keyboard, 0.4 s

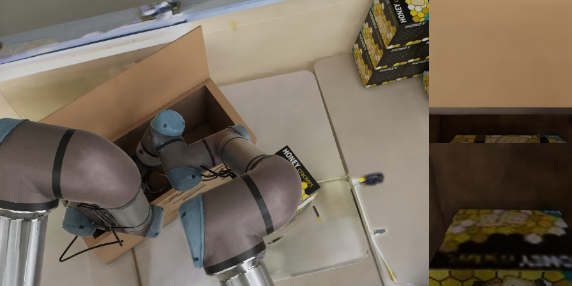R -250 1539 436, -47 82 -32, 57 0 -82, 44. L -330 1544 377, -19 97 -13, -57 0 82, 44. Camera 1683, 0 94 35, 100 0 0

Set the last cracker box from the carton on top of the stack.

R> d9 f27 w6 x1 L> a1
